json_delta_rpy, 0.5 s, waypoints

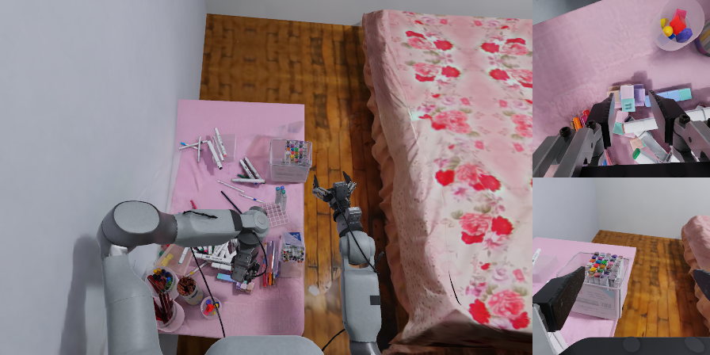R 663 -217 283, 96 14 -26, 15 -99 1, 100. L 332 78 120, -29 12 -95, 30 95 3, 33. Camera 77 -4 1336, 47 0 -88, 1 -100 0

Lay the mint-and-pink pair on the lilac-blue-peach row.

{"left": {"position": {"x": 1.6, "y": -1.9, "z": 10.9}, "rotation": {"roll": 0.0, "pitch": -0.3, "yaw": -0.1}}}
